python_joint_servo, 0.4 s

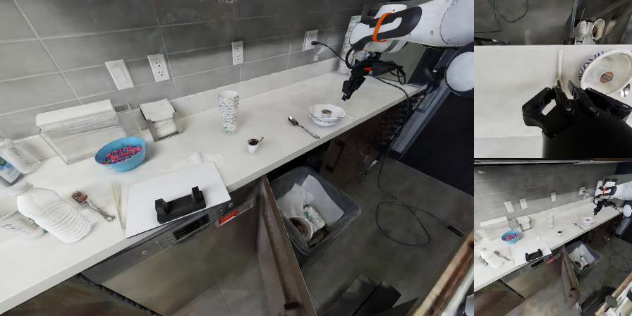R joints -24 56 -18 -49 21 110 -40, 698 -422 93, 14 1 -99, 0 100 1, 26. Camera 245 466 451, 67 -37 -65, -52 -85 -5
arm.servo_j([-0.417, 0.978, -0.310, -0.862, 0.374, 1.914, -0.697])
arm.gripper.move(0.026)

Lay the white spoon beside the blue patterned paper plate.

arm.servo_j([-0.390, 0.779, -0.343, -1.048, 0.345, 1.897, -0.734])
arm.gripper.move(0.068)
